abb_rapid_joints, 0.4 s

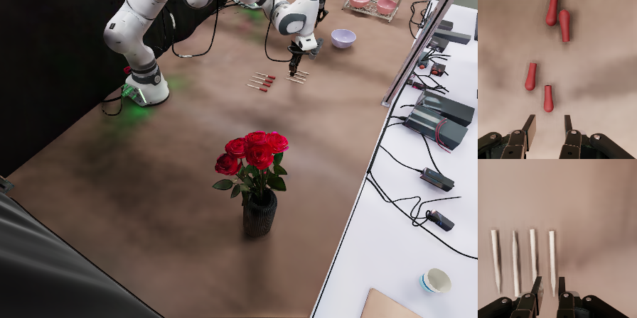R joints 19 43 24 -93 -21 132 47, 522 -80 54, -2 1 -100, 8 -100 -1, 21. L joints 27 15 -45 -143 23 152 59, 442 372 60, 0 1 -100, -100 10 0, 36. Camera 847 -1140 869, -29 48 -83, 86 51 0
T_ROB_R: MoveAbsJ [19.1,43.5,24.2,-93.0,-21.0,131.8,47.4], vmax, fine, tool0;
T_ROB_R: g_MoveTo 20.9;
T_ROB_L: MoveAbsJ [27.2,14.8,-45.2,-142.9,23.2,152.5,58.7], vmax, fine, tool0;
T_ROB_L: g_MoveTo 36.2;

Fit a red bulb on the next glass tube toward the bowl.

T_ROB_R: MoveAbsJ [20.5,47.6,22.6,-90.3,-23.0,133.3,48.0], vmax, fine, tool0;
T_ROB_R: g_MoveTo 21.1;
T_ROB_L: MoveAbsJ [20.2,21.6,-37.2,-140.6,32.0,156.0,50.5], vmax, fine, tool0;
T_ROB_L: g_MoveTo 36.0;
